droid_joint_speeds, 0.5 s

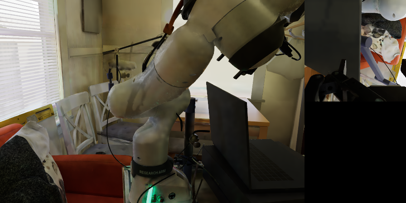R joints -76 -56 -66 -114 -11 61 -26, 285 108 410, -69 5 -72, -72 6 70, 88. Camera -92 -683 493, 14 96 -23, 99 -14 0

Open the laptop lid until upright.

[-0.01, 0.02, 0.00, 0.00, 0.01, 0.00, -0.01, 0.00]
